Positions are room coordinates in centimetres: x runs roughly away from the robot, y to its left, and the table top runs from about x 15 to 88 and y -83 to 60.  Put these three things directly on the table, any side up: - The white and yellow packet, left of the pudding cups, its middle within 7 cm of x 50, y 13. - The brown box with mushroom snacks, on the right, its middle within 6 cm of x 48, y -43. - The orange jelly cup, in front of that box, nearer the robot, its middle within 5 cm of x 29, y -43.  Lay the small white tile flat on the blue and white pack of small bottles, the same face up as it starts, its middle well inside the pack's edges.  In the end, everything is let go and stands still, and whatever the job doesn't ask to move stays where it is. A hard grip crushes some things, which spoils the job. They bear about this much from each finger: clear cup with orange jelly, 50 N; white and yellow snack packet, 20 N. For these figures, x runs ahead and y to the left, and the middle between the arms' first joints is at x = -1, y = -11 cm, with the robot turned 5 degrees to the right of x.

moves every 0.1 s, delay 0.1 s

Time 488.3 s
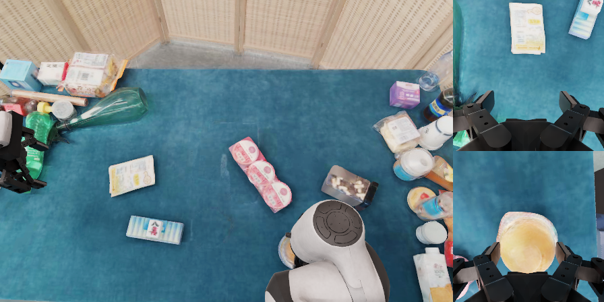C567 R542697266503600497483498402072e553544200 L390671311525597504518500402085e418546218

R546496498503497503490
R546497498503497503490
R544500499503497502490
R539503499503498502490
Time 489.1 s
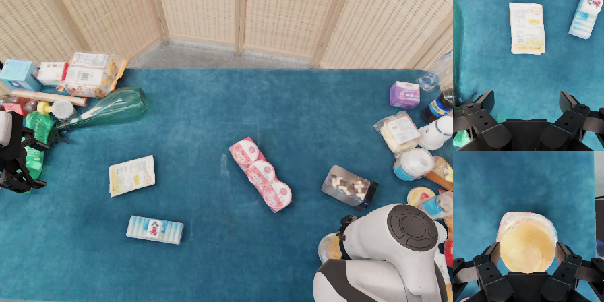C567 R566698265500600498483498401072e558545199 L390671311525597504518500402085e418546218

R512515501
R508515502
R506514503502498499490
R505511504502498499490
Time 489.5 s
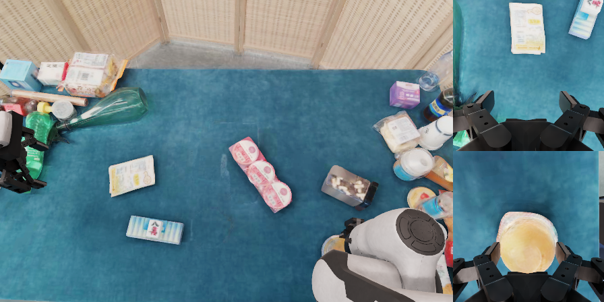C567 R568702264499600498483498401072e556545204 L390671311525597504518500402085e418546218

R505511504502498498490
R503510505502498499490
R502508505502497499490
R503507505501497499490
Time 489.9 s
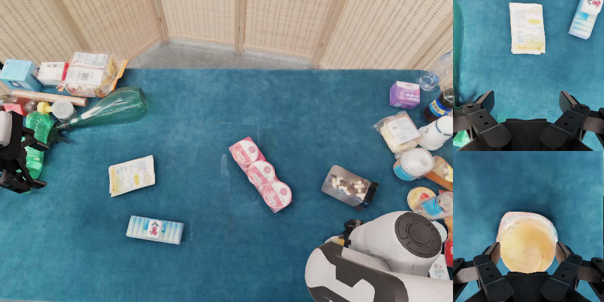C567 R569704264499600499483499401072e553546209 L390671311525597504518500402085e418546218

R505506504501498498490
R506504504
R505503503
R504502503502498499514
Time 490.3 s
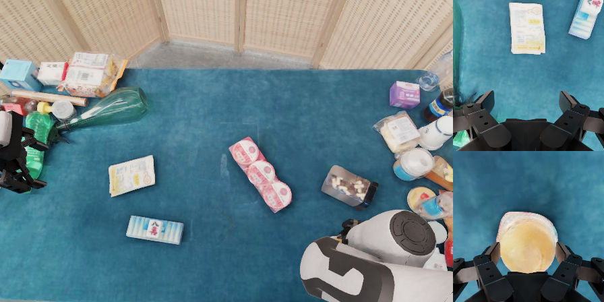C567 R568706265499600498484498401072e551547211 L390671311525597504518500402085e418546218

R504501503502498500513
R504501504502499500513
R504501503502499499507
R503501502
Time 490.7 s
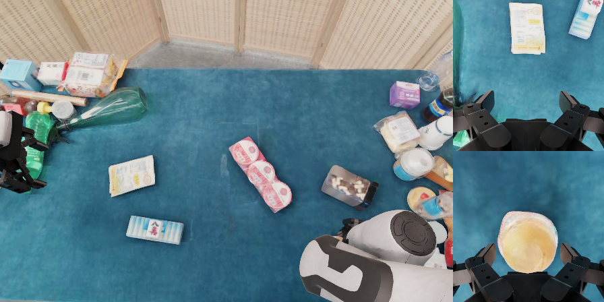C567 R569706265499600499484499401085e551547212 L390671311525597504518500402085e418546218

R502502500
hold
hold
hold
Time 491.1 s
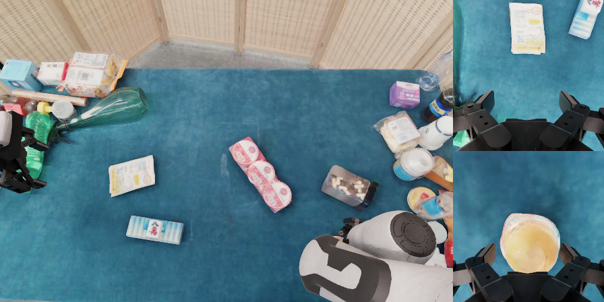C567 R569706266500600500485500401085e551548213 L390671311525597504518500402085e418546218

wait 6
R499496500
R499492500
R499482500
R498473499
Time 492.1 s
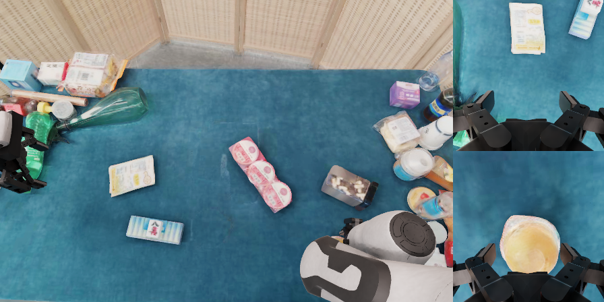C567 R571706266502600500486500401085e552547212 L390671311525597504518500402085e418546218

R494461497500502503500
R491453495500503504500
R492447494500503504500
R494444494501503503500
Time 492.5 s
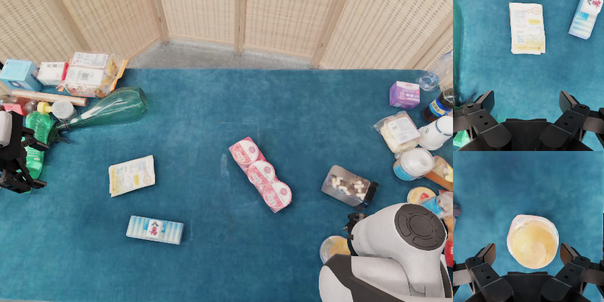C567 R571698267502600499488500401085e559545200 L390671311525597504518500402085e418546218

R496449493501503502500
R496455493
R497467492
R498477492
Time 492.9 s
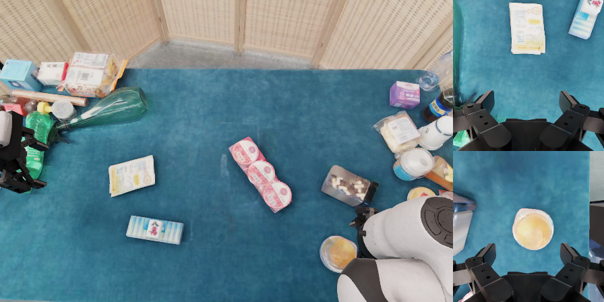C567 R570685267500600501487501401085e565545181 L390671311525597504518500402085e418546218

R500487492
R501493491498502499500
R502496491497502498500
R502498491497502498500
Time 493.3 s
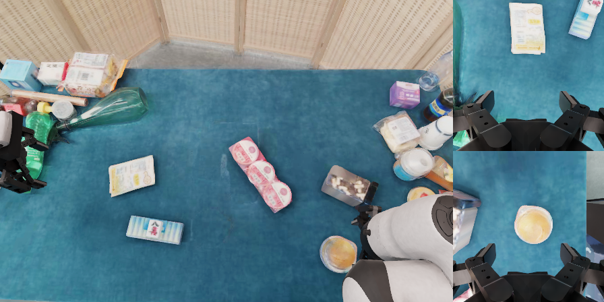C567 R569681267499600502486502401085e566545175 L390671311525597504518500402085e418546218

R502498492498502498500
R502497493498502498500
R501497494
R500497496
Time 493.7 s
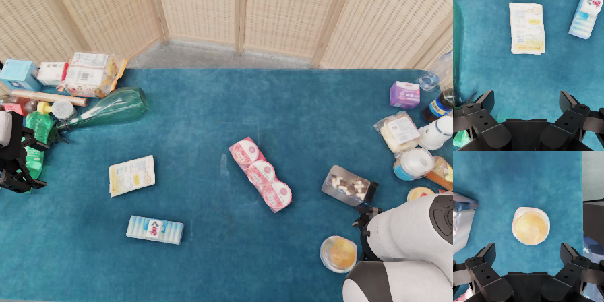C567 R569681266500600500486500401085e566546174 L390671311525597504518500402085e418546218

R500498498
hold
hold
R499502499
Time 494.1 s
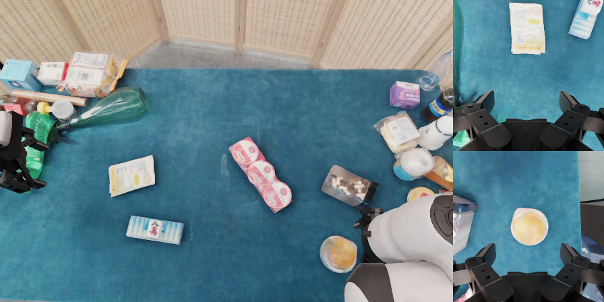C567 R570680266500600500485500401085e567546172 L390671311525597504518500402085e418546218

hold
hold
hold
hold
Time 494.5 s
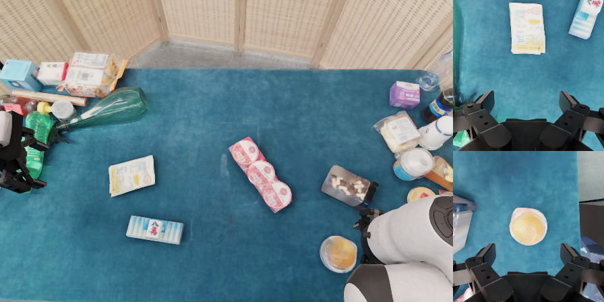C567 R569680265500600500485500401085e567546172 L390671311525597504518500402085e418546218

hold
hold
hold
hold
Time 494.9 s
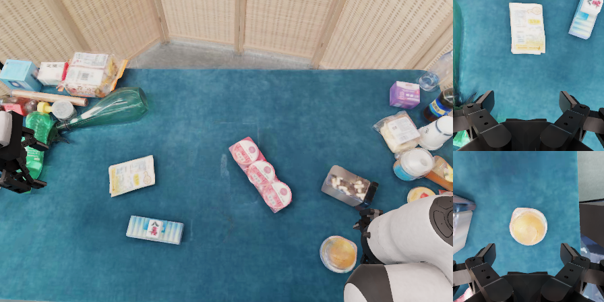C567 R569680265500600500485500401085e567546172 L390671311525597504518500402085e418546218

hold
hold
hold
hold
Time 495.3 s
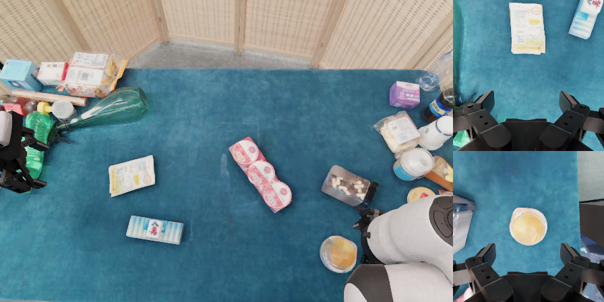C567 R569680265500600500485500401085e567546172 L390671311525597504518500402085e418546218

hold
hold
hold
hold
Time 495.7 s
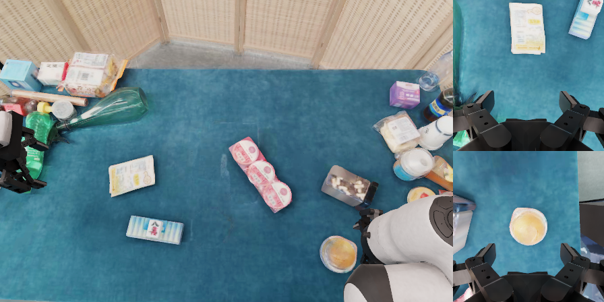C567 R569680265500600500485500401085e567546172 L390671311525597504518500402085e418546218

done
